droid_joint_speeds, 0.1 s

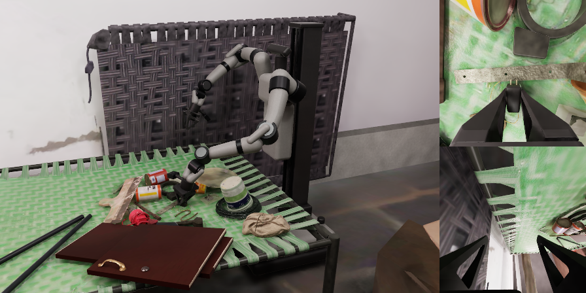R joints -72 89 -89 -109 -84 -26 -12, 360 -374 194, 48 -1 -88, 4 100 1, 89. L joints -32 29 -41 -75 -2 39 -47, 533 161 11, 17 -29 -94, -88 -48 -1, 24. Camera 917 1699 848, -32 -88 -34, -94 34 0

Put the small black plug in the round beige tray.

[0.00, 0.00, 0.00, 0.00, 0.00, 0.00, 0.00, 0.01, -0.15, 0.37, -0.10, -0.57, 0.29, 0.33, -0.03, 0.92]
